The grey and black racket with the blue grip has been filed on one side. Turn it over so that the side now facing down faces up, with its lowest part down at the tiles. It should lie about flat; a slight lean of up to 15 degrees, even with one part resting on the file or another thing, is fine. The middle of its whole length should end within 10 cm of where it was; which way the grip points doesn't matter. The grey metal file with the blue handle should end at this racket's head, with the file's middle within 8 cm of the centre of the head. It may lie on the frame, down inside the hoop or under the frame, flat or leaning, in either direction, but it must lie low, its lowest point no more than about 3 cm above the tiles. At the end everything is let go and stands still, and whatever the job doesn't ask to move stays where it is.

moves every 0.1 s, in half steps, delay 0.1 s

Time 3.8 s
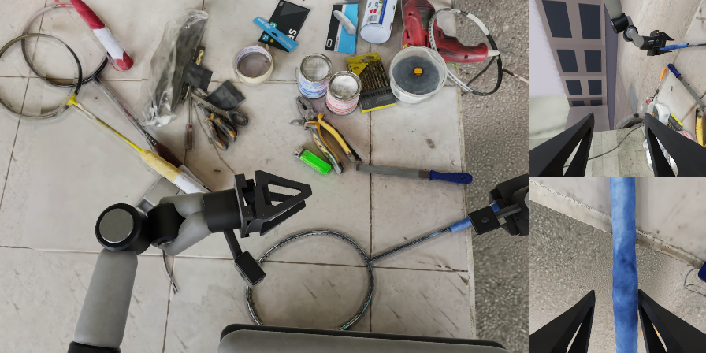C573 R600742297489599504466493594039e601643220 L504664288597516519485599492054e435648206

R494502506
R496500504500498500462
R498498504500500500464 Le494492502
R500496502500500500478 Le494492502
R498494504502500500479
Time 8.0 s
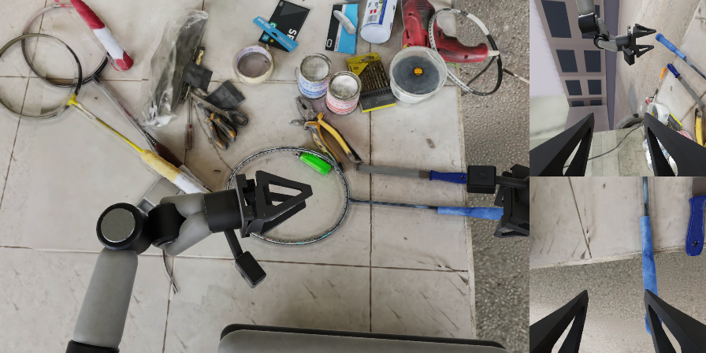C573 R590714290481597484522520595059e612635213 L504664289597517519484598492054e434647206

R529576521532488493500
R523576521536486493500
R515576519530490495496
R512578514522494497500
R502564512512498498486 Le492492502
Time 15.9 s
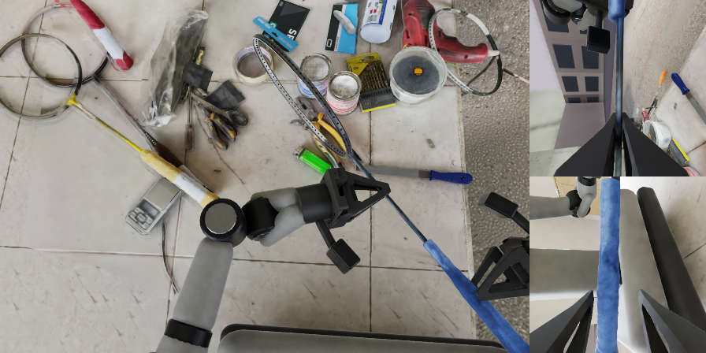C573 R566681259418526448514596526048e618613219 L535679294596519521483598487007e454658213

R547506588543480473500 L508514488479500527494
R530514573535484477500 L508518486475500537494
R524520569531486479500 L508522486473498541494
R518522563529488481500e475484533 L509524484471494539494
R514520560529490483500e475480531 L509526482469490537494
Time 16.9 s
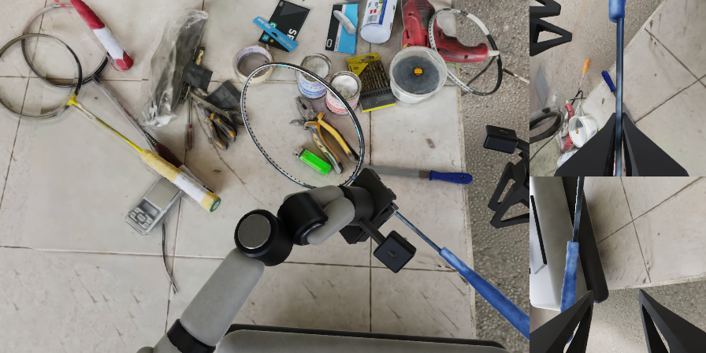C573 R576690286447572455528565571048e608606233 L539692289562577511444554437007e450655214

R504522548522492487500e477496519 L513528482467474525494
R500526548523492485500e477496519 L510530486465474523494
R501526544523490485500 L513530484465474521494
R497528542523490485500 L510532486463474521494
R499532540523492485500 L510534486461474519494
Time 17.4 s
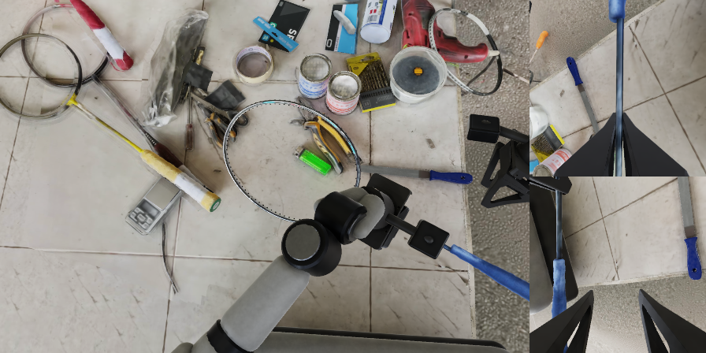C573 R577696297459585466529547583048e604607236 L541701285544590498454520413007e459657217

R499536538523490485500 L512534488461474517494e533488543
R497540532520490487500 L512534488461474517494e526480551
R497544532523490485500 L510538488462472513494
R497548536525488483500 L512542488464468509494
R493562538531484479500 L517562483468470505494e537496521
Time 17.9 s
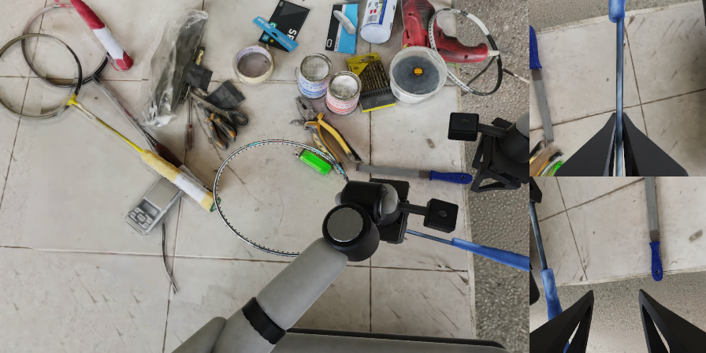C573 R577705306474595481526526593048e600611238 L543712283535591478478486404007e468656224

R491574540537482475500 L515580482472472503494e535498517
R489574528533484477500 L508580490484484501494
R491566520527486481500 L512568492494492498494
R498550514523490485500 L514552494
R498540510518492487500 L512546490
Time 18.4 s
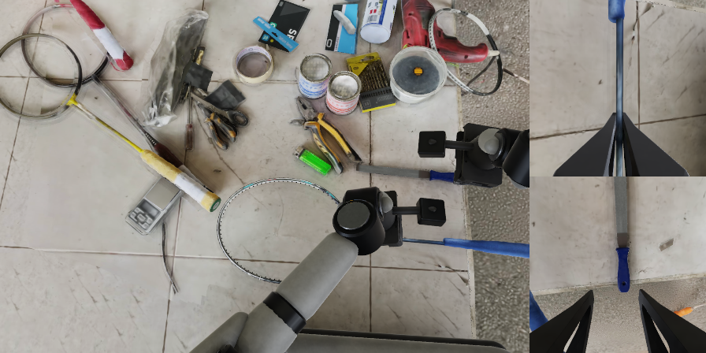C573 R575720313492600504516497599048e595618239 L545730281536589472491473404007e476657226

R498530504512494490500 L508532496
R498520504508496494500 L506520498e506496508
R502510504506498496500 L508506498e500496506
R504504502 L506500500
R504502502 L506498498
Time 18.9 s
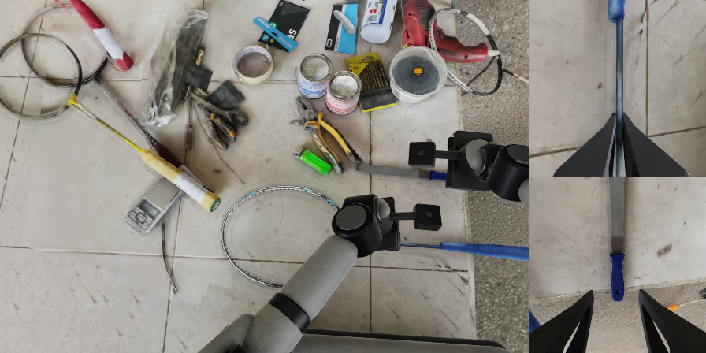C573 R575724314496599510512491599048e594621239 L545735280536589472492473404007e478657227

R504502502 L506498498
L506496498
R502502502 L506496498
L504498498
L504498498
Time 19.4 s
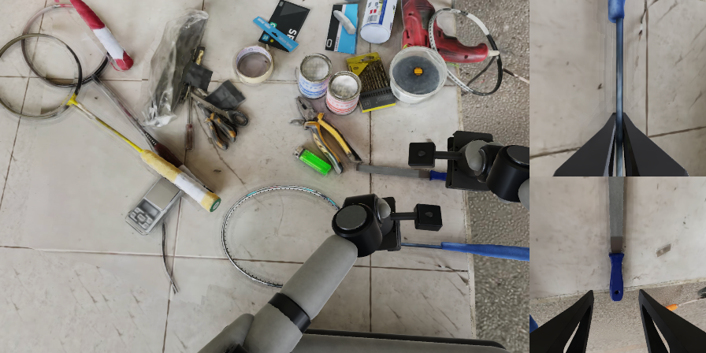C573 R575724314497599510512490599048e593622239 L545735280537589471492473404007e478657227

hold
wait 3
R502520502 L500504500
R504540504500502500500 L500508500
R498554504498504502491 L500510500
R490554506500502502491 L498510500
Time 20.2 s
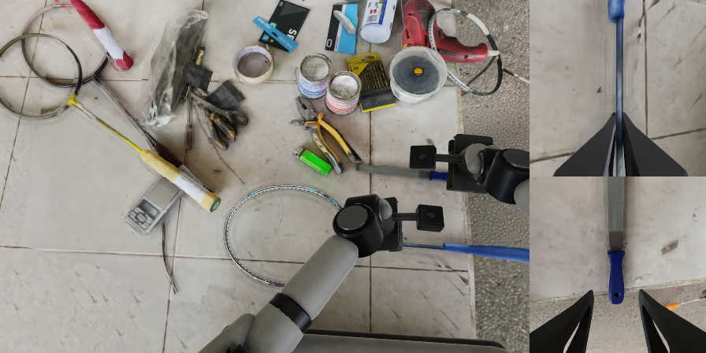C573 R578731314499600510513490599044e589625240 L546736280537588471490473404007e478657227

R484540507500500504492 L498506500500500500514
R484530503 L498504502500500500513
R490518504 L496502502500498500511
R492512502 L494504502
R492506500500500502487 L488492506
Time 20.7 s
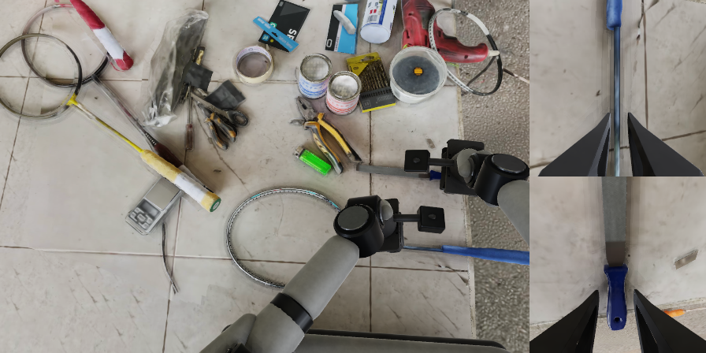C573 R576738315498599510513490599036e581629242 L546736280537588471490473404018e478657227

R494502500500500502487 L486476508
R498500502500502502470 L474452511
R498498502500502502478 L460436513
R498500500500500502481 L442420514
R498498502500500502481 L428412514e415462519
